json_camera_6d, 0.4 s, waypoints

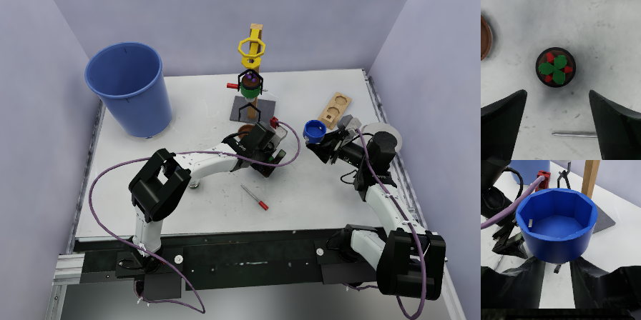R 220 -56 883, -81 -48 34, 59 -71 38, 31. L 77 4 1009, 44 -4 89, 71 62 -33, 77. Camera 957, 0 -47 -88
{"right": {"position": [0.220, -0.056, 0.883], "rotation": [-0.058, -0.507, -0.860, 0.590, -0.713, 0.380], "gripper": 0.031}, "left": {"position": [0.077, 0.004, 1.009], "rotation": [0.543, -0.784, -0.301, 0.712, 0.620, -0.329], "gripper": 0.077}}

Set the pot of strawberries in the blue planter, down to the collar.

{"right": {"position": [0.220, -0.056, 0.883], "rotation": [-0.060, -0.505, -0.861, 0.590, -0.714, 0.378], "gripper": 0.000}, "left": {"position": [0.092, 0.001, 1.034], "rotation": [0.539, -0.785, -0.306, 0.712, 0.618, -0.332], "gripper": 0.078}}
